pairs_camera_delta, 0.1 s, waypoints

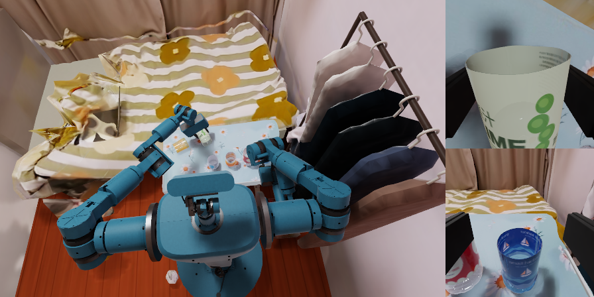R 244 42 1311, -10 -81 58, 99 -10 3, 72. L -123 -90 1509, 31 33 89, 86 -49 -12, 64. Camera 1324, -2 -47 -88

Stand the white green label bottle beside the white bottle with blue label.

R: position x=+0 y=-1 z=+0 rotation rx=-0.1 ry=+0.6 rz=+0.4 | L: position x=+0 y=-2 z=-4 rotation rx=+0.0 ry=-0.2 rz=-0.2 grip=-3
